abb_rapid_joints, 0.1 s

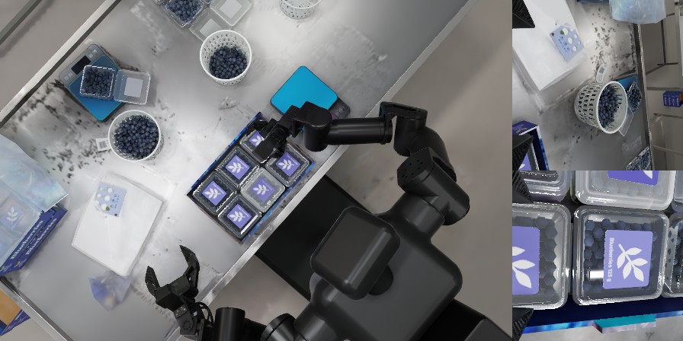R joints -16 -35 43 -104 28 35 60, 396 -102 54, 17 37 -91, 98 -1 17, 102. L joints 19 8 30 -153 -15 70 -57, 375 339 291, 79 -21 -58, -26 -96 -1, 103. Camera 293 28 1456, 4 -4 -100, -75 -66 0
T_ROB_R: MoveAbsJ [-15.9,-34.6,42.8,-104.3,27.9,34.5,59.5], vmax, fine, tool0;
T_ROB_R: g_MoveTo 102.0;
T_ROB_L: MoveAbsJ [19.2,8.4,29.5,-153.2,-15.1,69.7,-56.6], vmax, fine, tool0;
T_ROB_L: g_MoveTo 103.0;

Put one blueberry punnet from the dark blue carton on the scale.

T_ROB_R: MoveAbsJ [-15.3,-36.4,42.1,-110.0,28.5,37.9,62.1], vmax, fine, tool0;
T_ROB_R: g_MoveTo 91.9;
